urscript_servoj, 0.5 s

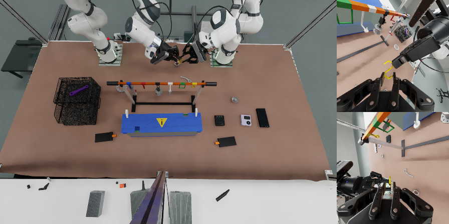R joints 30 0 36 -128 62 159 14, 265 82 322, -2 71 -70, -5 -70 -71, 27. L joints -10 -38 -37 -158 -83 129 45, 244 120 296, -2 -71 -70, -60 -55 57, 31. Camera 868 27 1050, -31 0 -95, -1 100 0
servoj([0.5218, -0.0052, 0.6308, -2.2289, 1.0869, 2.7704, 0.2417]) # right
rq_move(178) # right
servoj([-0.1695, -0.6566, -0.6454, -2.7531, -1.4416, 2.2532, 0.7816]) # left
rq_move(166) # left

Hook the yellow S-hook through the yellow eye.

servoj([0.5289, 0.0016, 0.6367, -2.2297, 1.0545, 2.8012, 0.2705]) # right
rq_move(177) # right
servoj([-0.1694, -0.6566, -0.6454, -2.7531, -1.4416, 2.2547, 0.7815]) # left
rq_move(255) # left
